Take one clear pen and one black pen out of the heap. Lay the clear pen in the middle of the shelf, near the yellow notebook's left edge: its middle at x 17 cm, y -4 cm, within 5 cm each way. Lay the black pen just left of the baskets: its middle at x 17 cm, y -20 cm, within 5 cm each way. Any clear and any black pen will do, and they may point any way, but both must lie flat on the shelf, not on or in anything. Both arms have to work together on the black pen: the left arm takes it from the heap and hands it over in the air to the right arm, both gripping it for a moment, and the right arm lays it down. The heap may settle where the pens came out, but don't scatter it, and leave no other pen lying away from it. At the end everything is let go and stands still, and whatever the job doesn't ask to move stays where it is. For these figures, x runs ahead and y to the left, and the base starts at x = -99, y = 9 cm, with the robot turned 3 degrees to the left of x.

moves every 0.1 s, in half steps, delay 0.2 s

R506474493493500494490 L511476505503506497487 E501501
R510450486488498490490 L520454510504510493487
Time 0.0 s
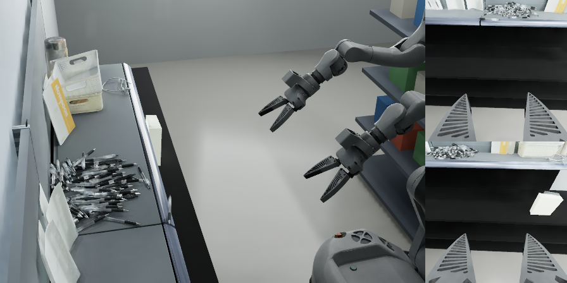C530 R550780760426564480474500597119e695722787 L580780648426564481474497596119e725722675 E500527

R512412478480498484474 L530420512507518491467
R518392474474496480480 L539400517510522488475
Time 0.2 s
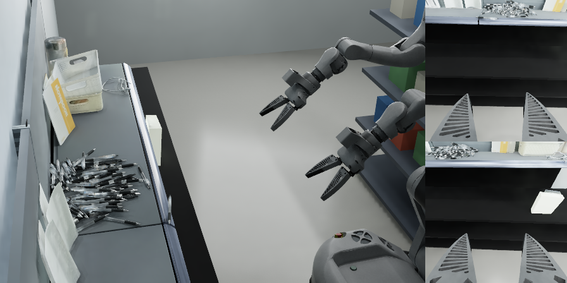C530 R551778760428566478474503596111e694721787 L582777649427566484476497597109e725721674 E500527

R520378472472496482470 L547390511507524491463
R510422480485498488481 L526428505504514493476
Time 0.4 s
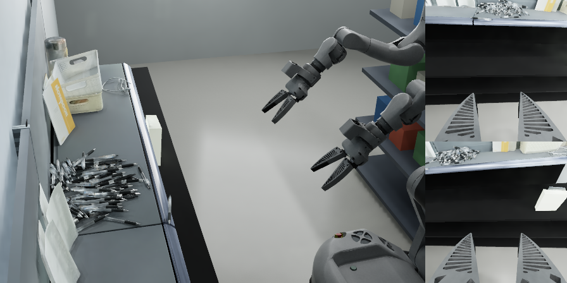C530 R554770758433569473473512596092e689720786 L585770652428569492483494598084e725720669 E500527

R516412494484498481491e410474614 L537428494500514485489e505384325
R523386492478498475484e395458608 L548408499503520480480e494350318
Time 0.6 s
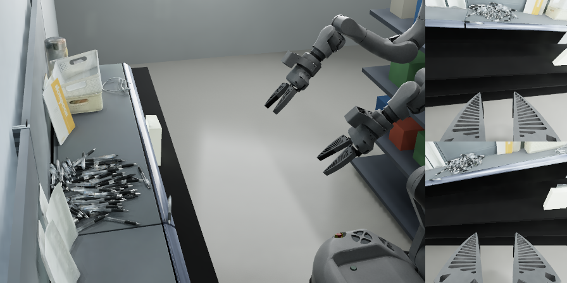C530 R555761753436569466472521594070e684719788 L588760655428570500490490599058e725716660 E500527

R528358489473496472483e388444604 L563380499506526477479e494312312
R527362493473496472484e398442590 L567382491506524479480e495318339
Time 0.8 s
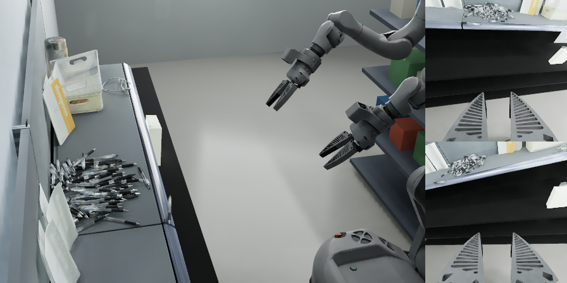C530 R555757751438569463473525593061e679718794 L589757657430571503493489599047e725711651 E500527

R525368499476496475494e409442595 L565388483503520480493e497330367
R518394509483498481500e433452577 L551414473502510484500e501370407
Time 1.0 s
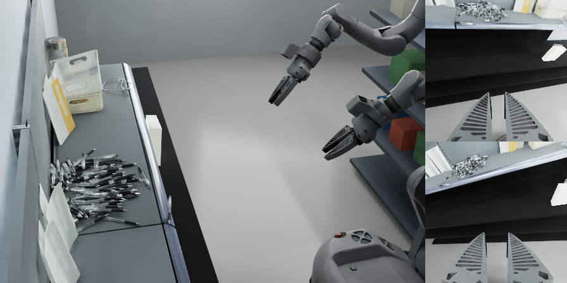C530 R557752749442570459473531591045e674716799 L591752660432573509499487599027e724703641 E500527

R513424514489500487500e454464556 L532442465498504491500e503412443
R504458516496500493500e472478534 L510470465e503460476
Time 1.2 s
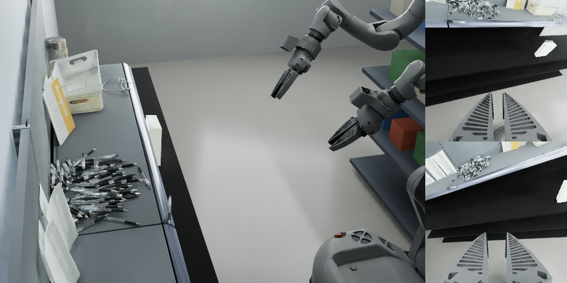C530 R558744747446570454474538589040e669713804 L595745661437576515505485599021e724693632 E500527

R495488511 L501494488
hold
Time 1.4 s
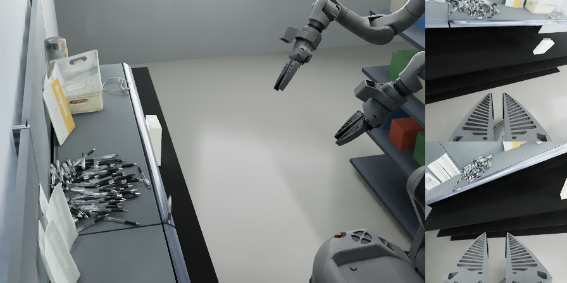C530 R560737748449571451475542587040e665710808 L598740657439578514505486599021e724685627 E500527

hold
hold
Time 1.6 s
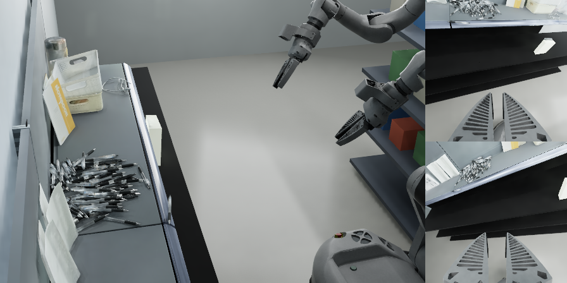C530 R559737750449571452476542587040e664709809 L598740657439578514505486599021e724685627 E500527

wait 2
B505500499
B510499499
B515499499
B519498499
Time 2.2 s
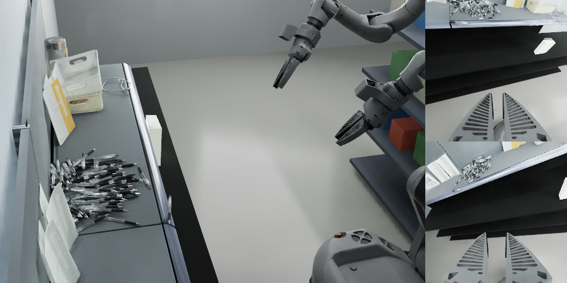C530 R559737749449571451475542587040e664709809 L598740657439578514505486599021e724685627 E500527

B522498499
B523497499
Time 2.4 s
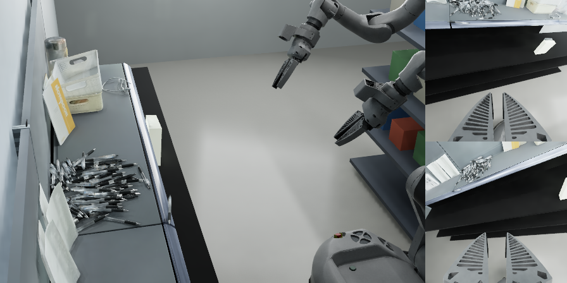C530 R558737749449571451476542587040e663709809 L597740656439578514505486599021e723685626 E500527

B523497499
B523497499
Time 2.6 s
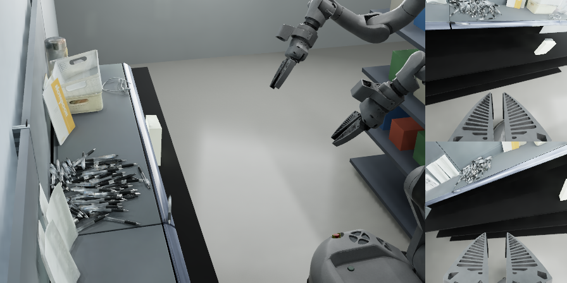C530 R556737748449571452476542587040e661709809 L594740656439578514505486599021e721684626 E500527

B523497499
B523497499
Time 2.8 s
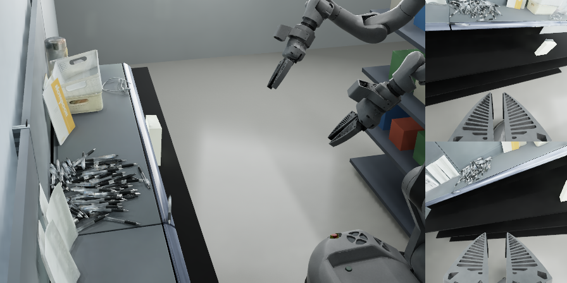C530 R553737748449571452476542587040e658709808 L592740656439578514505486599021e718684625 E500527

B523497499
B523497499
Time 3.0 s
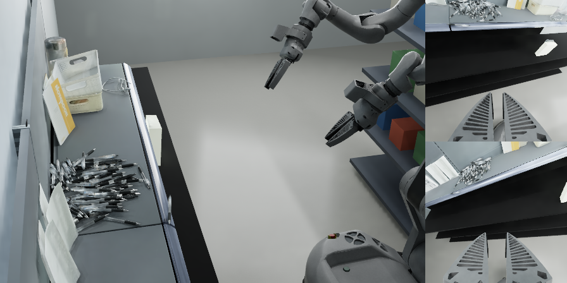C530 R551737748449571452476542587040e656709808 L590740655439578514505486599021e716684625 E500527

B522497499
B522497499
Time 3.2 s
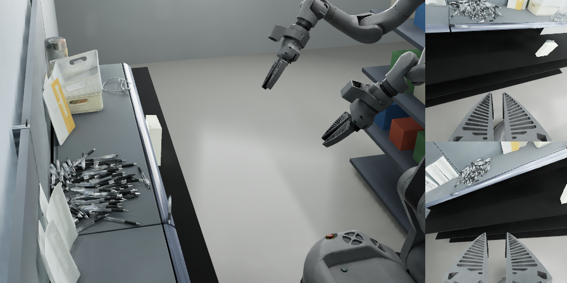C530 R548737747449571452476542587040e653709807 L587740655439578514505486599021e713684624 E500527

B522497498
B523497498
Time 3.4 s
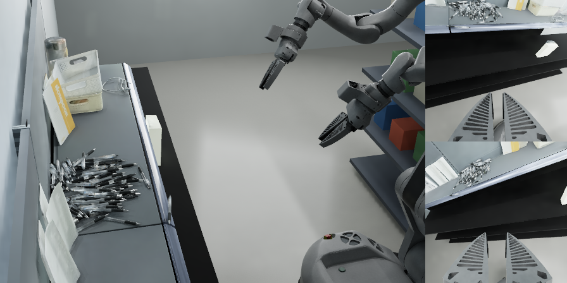C530 R546737747449571452476542587040e652709807 L585740654439578514505486599021e711684624 E500527

B523497499
B523497499
